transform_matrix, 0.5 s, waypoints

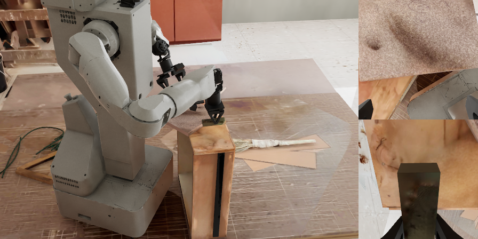R 469 -29 713, 8 4 -100, -47 88 0, 29. L 229 143 724, 50 -28 -82, -49 -87 0, 89. Camera 800 -1386 1663, -28 78 -56, 94 34 0
right matrix: -0.876 -0.475 0.083 0.469 -0.473 0.880 0.041 -0.029 -0.093 -0.003 -0.996 0.713; gripper: 0.029
left matrix: 0.717 -0.488 0.498 0.229 -0.401 -0.873 -0.278 0.143 0.570 0.000 -0.821 0.724; gripper: 0.089

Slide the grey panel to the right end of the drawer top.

right matrix: -0.876 -0.476 0.081 0.469 -0.474 0.879 0.044 -0.028 -0.093 0.000 -0.996 0.712; gripper: 0.015
left matrix: 0.770 -0.445 0.456 0.233 -0.384 -0.895 -0.225 0.146 0.509 -0.002 -0.861 0.680
